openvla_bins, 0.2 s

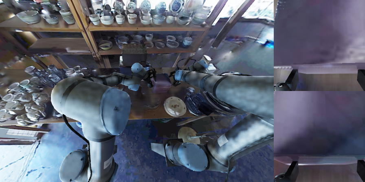R 325 -97 842, -58 34 74, -7 -93 37, 88. L 155 -90 832, 52 24 82, 9 94 -34, 88. Camera 760, 3 -52 -85

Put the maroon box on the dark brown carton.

128 127 127 128 128 128 255 128 127 127 128 128 128 255
